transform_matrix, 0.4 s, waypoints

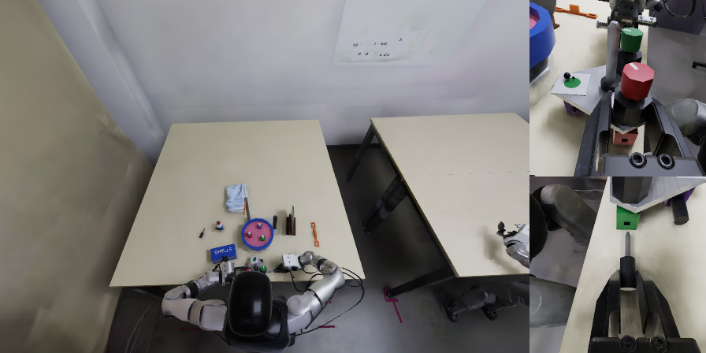R 203 -92 9, -14 82 -55, 98 18 1, 14. L 179 44 53, 17 -97 -20, -98 -18 3, 29. Camera -65 -41 1072, 62 1 -79, 0 -100 -2
right matrix: -0.112 0.983 -0.145 0.203 0.536 0.183 0.824 -0.092 0.836 0.015 -0.548 0.009; gripper: 0.014
left matrix: 0.069 -0.982 0.174 0.179 -0.186 -0.184 -0.965 0.044 0.980 0.034 -0.196 0.053; gripper: 0.029

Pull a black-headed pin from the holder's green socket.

right matrix: -0.138 0.989 0.048 0.224 0.493 0.026 0.870 -0.162 0.859 0.144 -0.491 0.043; gripper: 0.000
left gripper: 0.000
